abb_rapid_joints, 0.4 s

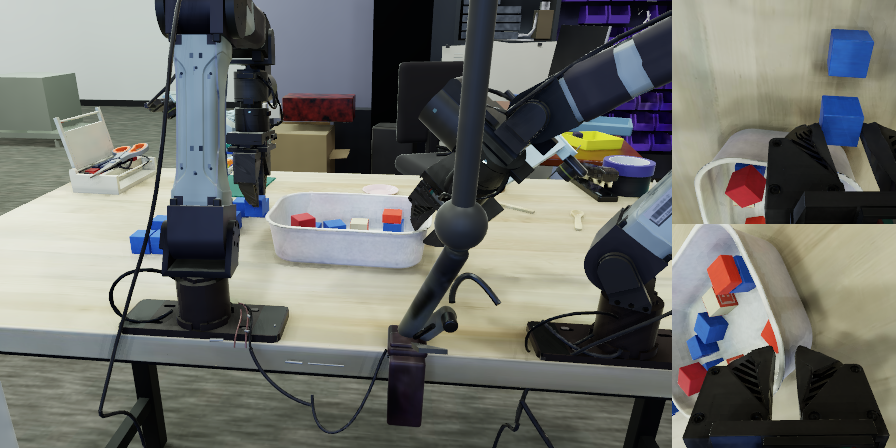R joints 64 59 27 -20 24 94, 193 -28 58, 62 32 -72, -40 -66 -64, 17. L joints 3 106 84 -74 -1 -88, 313 265 65, -12 0 -99, 99 1 -12, 30. Camera -547 22 349, 93 10 -36, 11 -99 0
T_ROB_R: MoveAbsJ [64.1,58.8,27.1,-20.3,24.4,94.2], vmax, fine, tool0;
T_ROB_R: g_MoveTo 16.5;
T_ROB_L: MoveAbsJ [2.8,106.5,83.7,-74.0,-0.7,-87.5], vmax, fine, tool0;
T_ROB_L: g_MoveTo 30.5;

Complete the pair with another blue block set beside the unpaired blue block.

T_ROB_R: g_MoveTo 15.8;
T_ROB_L: MoveAbsJ [3.7,107.6,81.0,-69.5,-0.7,-87.3], vmax, fine, tool0;
T_ROB_L: g_MoveTo 17.8;
